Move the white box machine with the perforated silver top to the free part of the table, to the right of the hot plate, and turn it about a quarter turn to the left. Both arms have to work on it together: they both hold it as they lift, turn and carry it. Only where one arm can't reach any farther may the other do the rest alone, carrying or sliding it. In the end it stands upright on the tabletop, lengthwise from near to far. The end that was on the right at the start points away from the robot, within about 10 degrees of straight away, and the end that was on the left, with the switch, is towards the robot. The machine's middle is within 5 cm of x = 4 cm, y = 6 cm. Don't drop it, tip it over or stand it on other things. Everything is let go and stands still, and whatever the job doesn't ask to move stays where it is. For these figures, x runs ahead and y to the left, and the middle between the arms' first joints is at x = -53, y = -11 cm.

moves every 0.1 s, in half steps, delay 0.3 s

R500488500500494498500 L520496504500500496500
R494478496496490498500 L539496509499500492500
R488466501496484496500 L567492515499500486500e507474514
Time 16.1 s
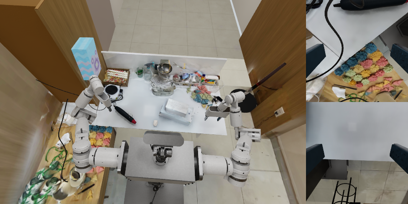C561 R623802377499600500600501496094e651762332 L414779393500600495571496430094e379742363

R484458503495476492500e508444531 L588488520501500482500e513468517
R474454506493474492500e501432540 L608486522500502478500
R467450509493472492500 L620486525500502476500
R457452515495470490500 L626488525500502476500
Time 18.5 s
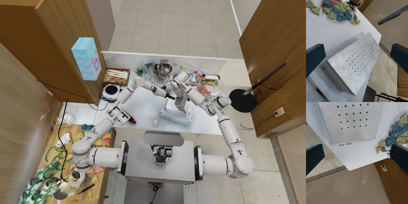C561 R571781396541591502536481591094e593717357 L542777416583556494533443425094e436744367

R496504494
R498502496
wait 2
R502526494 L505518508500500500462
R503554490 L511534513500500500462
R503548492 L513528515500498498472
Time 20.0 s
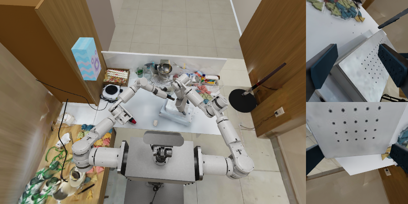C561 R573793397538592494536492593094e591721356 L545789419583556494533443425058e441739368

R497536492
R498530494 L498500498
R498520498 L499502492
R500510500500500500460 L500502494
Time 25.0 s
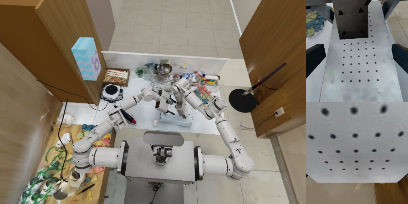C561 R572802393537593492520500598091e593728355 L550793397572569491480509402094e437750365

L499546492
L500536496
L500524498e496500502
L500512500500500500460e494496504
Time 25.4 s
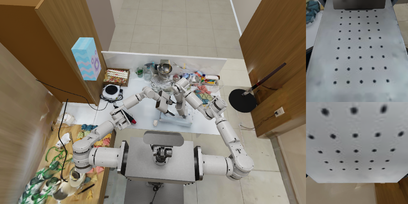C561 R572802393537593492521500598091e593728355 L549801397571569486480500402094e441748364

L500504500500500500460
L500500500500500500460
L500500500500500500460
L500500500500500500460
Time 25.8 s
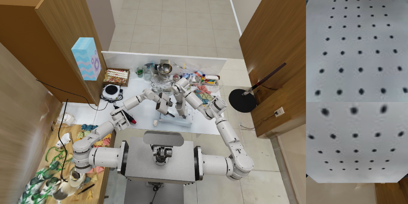C561 R572802393537593492521500598091e593728355 L550805397571569486480500402092e441749364

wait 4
R500488500 L500484500
R500476500 L500470500
R498454502 L498452500
R498436504500496500490 L496434500502498500490
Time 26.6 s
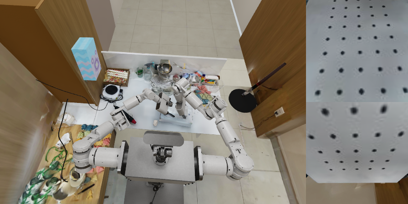C561 R572802392537593492520501598091e593728355 L550804397571569486481500402092e441749364

R489440513502482500490 L486440501502482500490
R480450524502470500490 L474452500502470500490
R474468526500468500490 L468476500502468500490
R472482526500468500490 L470488502502468500490
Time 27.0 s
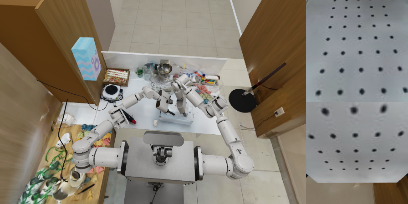C561 R571791393537593494516501599091e592722356 L549794397571569489485499401092e437747366

R472492526500468500490 L470496502502468502490e484560471
R470496526502468500490 L470500504502468502490e501568460
R470498524502468500490 L474504498502468500490
R468498524500466500490 L476504498500466500490
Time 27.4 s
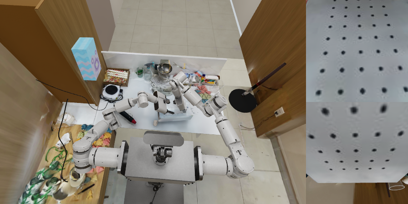C561 R566785398537593502493501600091e588717355 L544788397572569504507499400091e426753366

R468500526500466500490 L474504502502466500490
R466500525502468500490 L476502498502468500490e529550454
R464500523502468500490 L476502498500468502490e540548449
R466500523500466500490 L478504498500466500490
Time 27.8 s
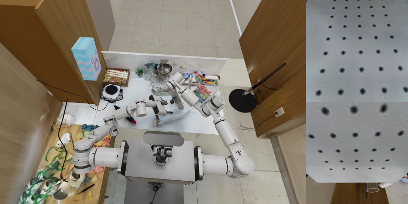C561 R558785405535593513464500593091e583715354 L537787397568569525536499407091e427765358

R462498523500466500490 L480500499500466500490
R462500523500466500490 L478502500500468500490
R459500521500466500490 L478502500500466500490e541522459
R459500521500466498490e479508492 L478500500500466500490e547520458
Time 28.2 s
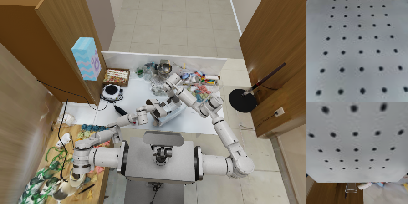C561 R550785410530593522442500581091e580714353 L532787397559569542559500419091e433774349

R457498519500466500490e481508491 L482500497500466500490
R457500517500468502490 L480500499500466502490
R463500517502470500490 L482498501500470500490
R465500515502474500490 L484500501500474500490
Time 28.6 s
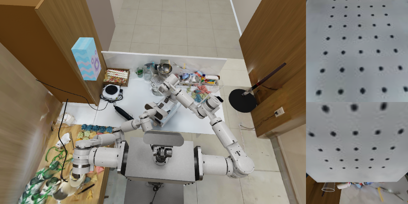C561 R541785414524593529422501563091e576715351 L527787397546569556578499437091e442778342

R473500510500480500490 L488502501500480500490
R481500507498484498490 L490500501500484500490
R490502505498492496490 L496500500500492500490
R496502502
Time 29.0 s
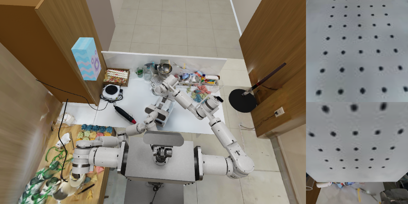C561 R533785417517593534411499545091e574717350 L523787398532569565589501455091e449778336

hold
hold
hold
hold
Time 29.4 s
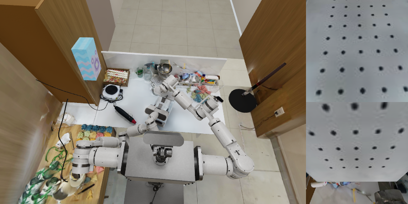C561 R532785418515593535409499542091e574718350 L522788398530569566591501458091e451779334

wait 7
R500500502500496498514 L500500500500498498490
hold
hold
L502496502
hold
hold
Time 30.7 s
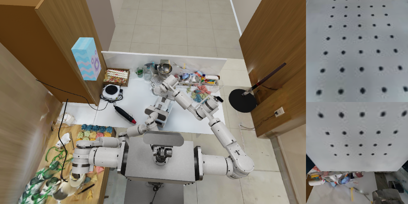C561 R532784419515592536408500539096e574718350 L521789397529570565591500459091e451779334

hold
R500480500
R500458500
R500446500
R500442500
R524460496500508500500 L482500501
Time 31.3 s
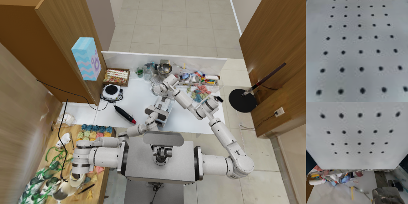C561 R532781419515592536408499540095e574717350 L522789397529570565591500459091e451779334

R543478491500516500500 L464500503
R561486483500516500500 L438496507500492500490
R576490476500516500500 L420492508500484500490
R582496474500516498500 L419488512500478502490
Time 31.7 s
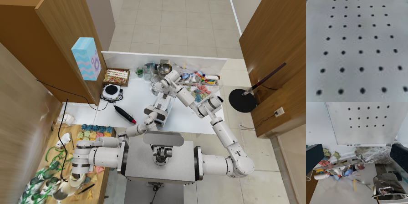C561 R535771418516592535410499543095e577712351 L519788398529570565591499460091e449780334

R580498472500512498500 L421486514500472502490
R580500472500510500500 L429490515500470500490
R582500472498512500500 L437494519500470500490
R570502475498510500500 L436496529500472500490
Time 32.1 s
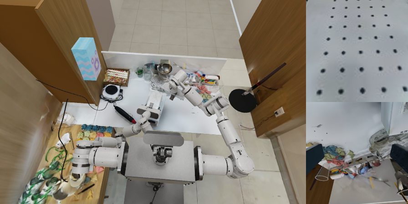C561 R551769413520592533416499554095e591717356 L503786400520570569596500472091e445781335

R557502478500506500500 L433500537500472500490
R529502488 L436500555500482500490
R506502498 L443500568
R500500500 L460504579
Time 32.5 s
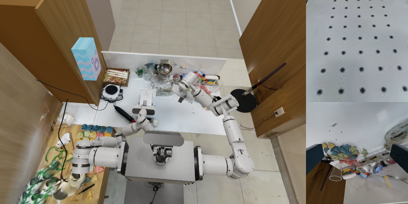C561 R567769407523592531420499560095e604721358 L488785405504570571600500495091e444781336

L476510586e455478547
Re506488502 L489536565e454490531
Re508486501 L493560545
L499558520
